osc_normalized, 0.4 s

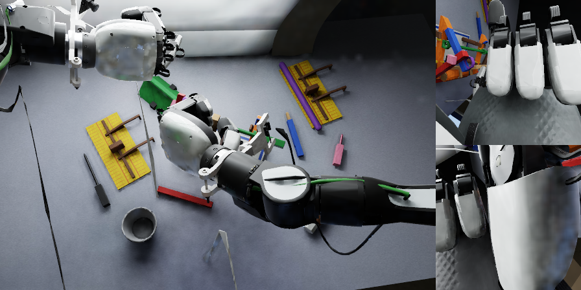R 455 29 177, 59 -22 -78, -38 -93 -2, 11, tips 23 91 78, 27 57 83, 23 74 8, 40 72 -2, 58 70 -13. L 604 139 239, 54 -15 -83, -26 -97 1, 91, tips 30 -133 70, 34 -18 82, 15 -76 6, 30 -74 -6, 46 -72 -18. Camera 166 40 744, 40 -2 -92, -6 -100 0

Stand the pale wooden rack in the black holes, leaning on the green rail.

[0.032, -0.020, -0.072, 0.007, 0.010, 0.008, 1.00, 0.000, 0.000, 0.000, 0.000, 0.000, 0.000, 0.000, 0.000, 0.000, 0.000, 0.000, 0.000, 0.000, 0.000, 0.000, 0.000, 0.000, 0.000, 0.000, 0.000, 0.000, -0.97, 0.000, 0.000, 0.000, 0.000, 0.000, 0.000, 0.000, 0.000, 0.000, 0.000, 0.000, 0.000, 0.000, 0.000, 0.000]
